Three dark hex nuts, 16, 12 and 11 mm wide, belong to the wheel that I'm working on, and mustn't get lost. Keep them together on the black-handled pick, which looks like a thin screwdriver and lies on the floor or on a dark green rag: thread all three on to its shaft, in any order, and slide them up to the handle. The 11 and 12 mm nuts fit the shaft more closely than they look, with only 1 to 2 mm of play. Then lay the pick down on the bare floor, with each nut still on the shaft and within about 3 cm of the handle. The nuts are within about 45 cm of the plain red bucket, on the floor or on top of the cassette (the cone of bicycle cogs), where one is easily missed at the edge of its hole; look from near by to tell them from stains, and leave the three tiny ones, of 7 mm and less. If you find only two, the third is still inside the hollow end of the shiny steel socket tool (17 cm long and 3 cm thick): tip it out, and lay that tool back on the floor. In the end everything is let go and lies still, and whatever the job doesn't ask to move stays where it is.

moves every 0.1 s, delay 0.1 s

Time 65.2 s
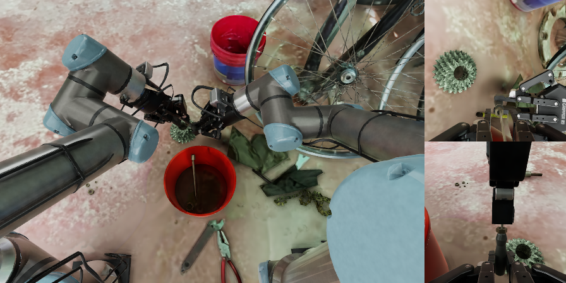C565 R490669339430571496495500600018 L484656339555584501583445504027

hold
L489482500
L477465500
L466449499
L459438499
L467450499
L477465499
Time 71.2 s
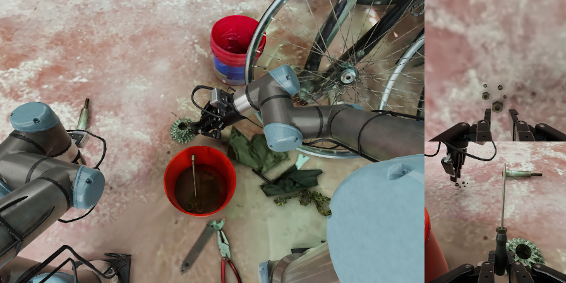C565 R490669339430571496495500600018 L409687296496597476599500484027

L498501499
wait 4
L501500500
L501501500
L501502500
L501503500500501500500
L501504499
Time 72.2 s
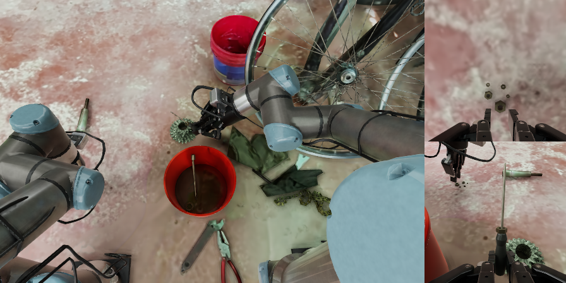C565 R490669339430571496495500600018 L408688295496597476599500484027

L501505499
L500505498
L500505498
L500505498500501500500
L500505498
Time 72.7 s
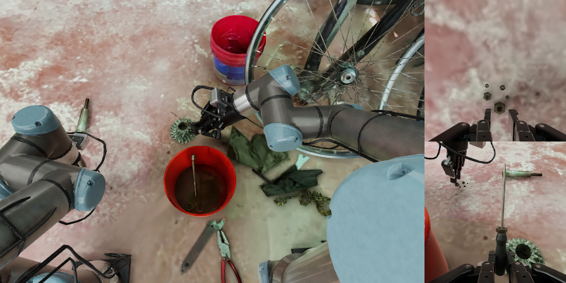C565 R490669339430571496495500600018 L408689295496597476599500483027

L500505499
L500505499500502500500
L500505499
L499504498
L499504498
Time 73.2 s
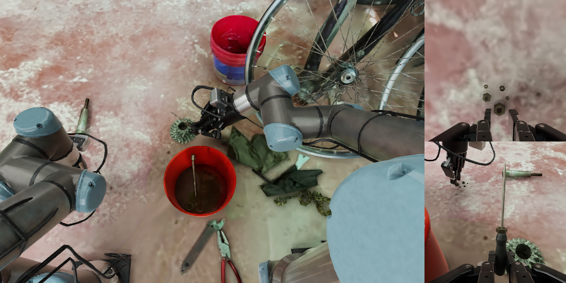C565 R490669339430571496495500600018 L408690295496597476598500482027

L499504498
L500505498
L500505498
L500505499500501500500
L500504499
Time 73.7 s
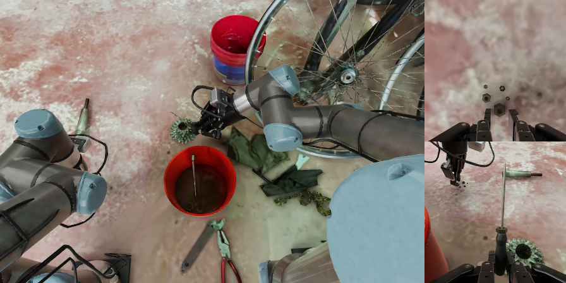C565 R490669339430571496495500600018 L408691294496597476598500482027

L500504499
L500503499
L500503499
L500502500
L500502500
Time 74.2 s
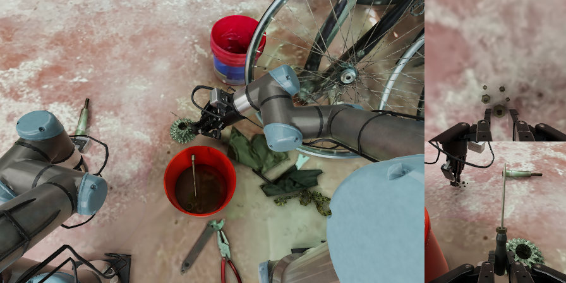C565 R490669339430571496495500600018 L408692294496597477598500481027

L499502500
L499502500
L499502500
L499502499
L500502499
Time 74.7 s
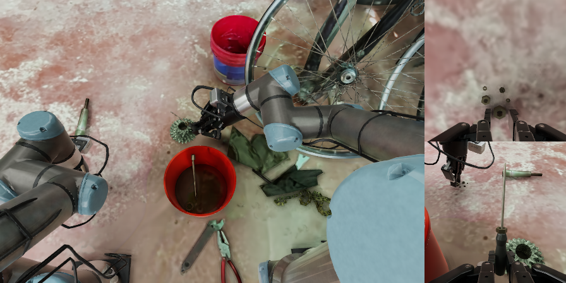C565 R490669339430571496495500600018 L408693294495597476598500481027

hold
L500502500
hold
hold
hold
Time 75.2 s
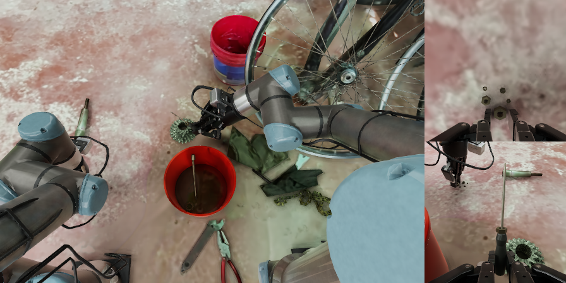C565 R490669339430571496495500600018 L408694294495597476598500481027

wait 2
L500499500
L500498499
L500497499
L500496499
L500497499
L500497500
L500498500
hold
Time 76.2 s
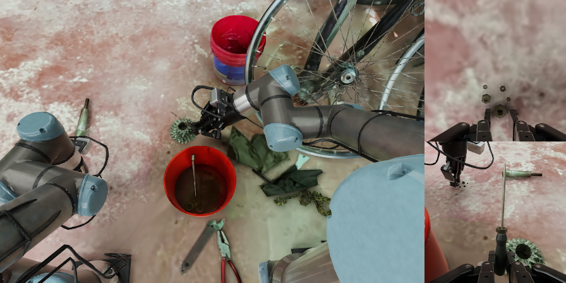C565 R490669339430571496495500600018 L408693293495597476598500481027

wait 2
L501500501
L500501501
L500502501
L500502501
L500502500
hold
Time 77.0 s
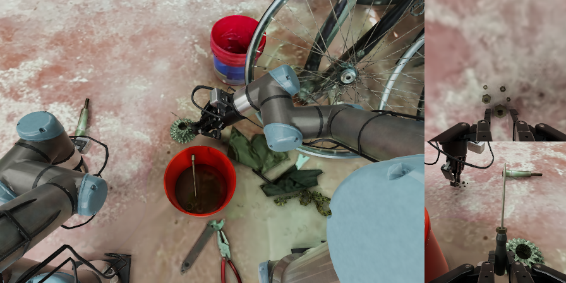C565 R490669339430571496495500600018 L408693294495597477598500481027

hold
hold
L500501499500500500473
L500501499499500500473
L500501499500500500473
